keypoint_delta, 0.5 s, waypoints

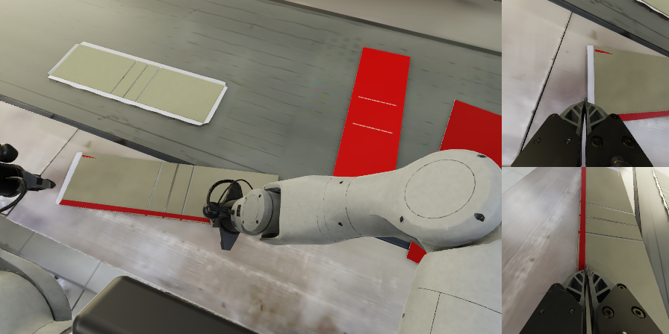R -103 758 285, -55 79 27, 13 -24 96, 0. L -522 742 369, 27 90 34, 96 -23 -13, 0. Camera 771, 0 87 49, 100 0 0

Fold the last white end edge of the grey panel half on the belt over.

R500500500500500500500500500 L500509500501499500501499500
